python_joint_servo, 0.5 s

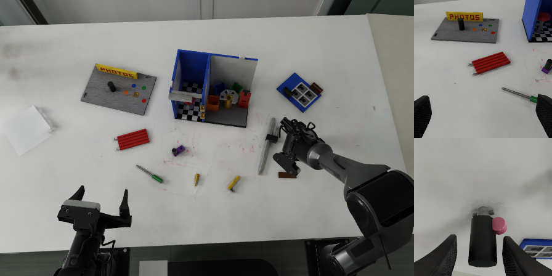R joints 25 103 -47 -53 41 -65, 331 -272 48, 37 -41 -83, 74 67 0, 43. L joints -5 2 0 -6 29 5, 167 279 141, 88 -7 -46, -11 -99 -6, 100. Camera 4 38 957, 35 -2 -94, -3 -100 1
right.servo_j([0.439, 1.793, -0.814, -0.928, 0.718, -1.137])
right.gripper.move(0.043)
left.servo_j([-0.093, 0.044, 0.001, -0.102, 0.509, 0.092])
left.gripper.move(0.100)

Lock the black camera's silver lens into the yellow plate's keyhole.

right.servo_j([0.438, 1.793, -0.811, -0.930, 0.713, -1.130])
right.gripper.move(0.000)
